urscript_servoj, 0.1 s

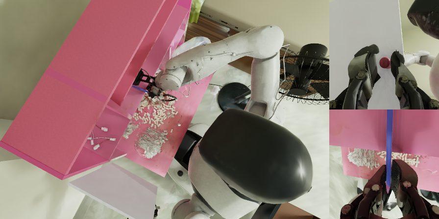R joints 48 -58 -30 -104 56 38 41, 449 -56 397, 33 30 -89, 29 -93 -21, 7. L joints 150 -54 -125 -133 65 -50 85, 158 303 560, 27 -48 83, -85 -53 -3, 17. Camera 250 79 1233, 11 -13 -99, -78 -62 0
servoj([0.8417, -1.0109, -0.5316, -1.8127, 0.9701, 0.6588, 0.7235]) # right
rq_move(240) # right
servoj([2.6168, -0.9464, -2.1746, -2.3154, 1.1429, -0.8747, 1.4915]) # left
rq_move(219) # left

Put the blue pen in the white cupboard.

servoj([0.8593, -0.9857, -0.5310, -1.8586, 0.9769, 0.6759, 0.7136]) # right
rq_move(255) # right
rq_move(221) # left
